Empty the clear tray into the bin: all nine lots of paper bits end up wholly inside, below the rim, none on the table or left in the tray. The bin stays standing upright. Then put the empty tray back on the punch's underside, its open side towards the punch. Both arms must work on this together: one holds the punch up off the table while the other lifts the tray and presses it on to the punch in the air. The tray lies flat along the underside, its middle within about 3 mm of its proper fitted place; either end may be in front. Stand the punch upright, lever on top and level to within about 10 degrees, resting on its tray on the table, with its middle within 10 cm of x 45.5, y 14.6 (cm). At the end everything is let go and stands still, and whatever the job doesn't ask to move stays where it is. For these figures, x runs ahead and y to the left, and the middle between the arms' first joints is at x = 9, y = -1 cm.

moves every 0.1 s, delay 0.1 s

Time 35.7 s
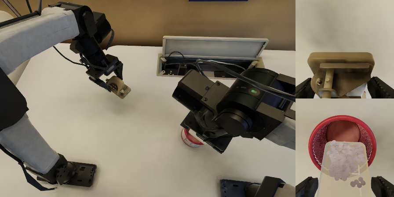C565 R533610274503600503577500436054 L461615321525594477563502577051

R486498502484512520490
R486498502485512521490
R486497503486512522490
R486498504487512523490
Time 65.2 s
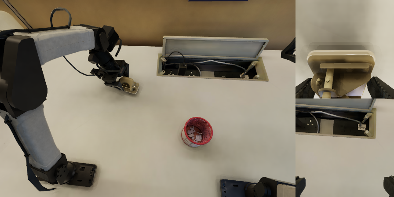C565 R590571311505586551600497495080 L466635333532594486533503594051

R505498476495501502500
R503499479495500502500
R501499481495500501500
R501498482496500501500
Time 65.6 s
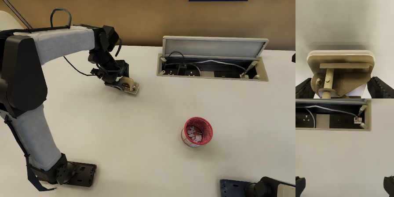C565 R593570306506587548600498491080 L466635333532594486533503594051

R502497482496500501500
R503498481496500501500
R502497481497500501500
R500499484497500501500
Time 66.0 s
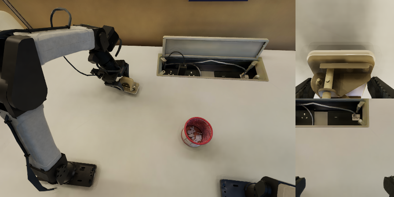C565 R595569304507588547599498489080 L466635333532594486533503594051

R498500487497499501500
R497500489497498501500
R498501490498498501500
R498501491
